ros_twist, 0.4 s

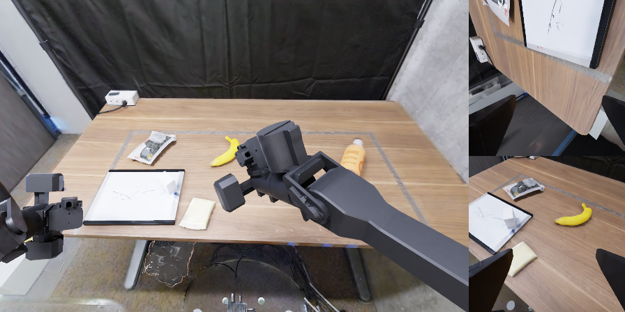R 363 26 237, 66 45 -60, 56 -83 0, 86. L 321 486 135, 66 25 -70, -73 0 -69, 86. Camera 46 38 629, 68 2 -73, 2 -100 -1

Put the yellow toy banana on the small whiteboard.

right_twist: {linear: {x: -0.045, y: -0.141, z: 0.099}, angular: {x: -0.03, y: 0.04, z: -0.19}}
right_gripper: {position: 0.086}
left_twist: {linear: {x: 0.000, y: 0.000, z: 0.000}, angular: {x: 0.00, y: 0.00, z: 0.00}}
left_gripper: {position: 0.086}
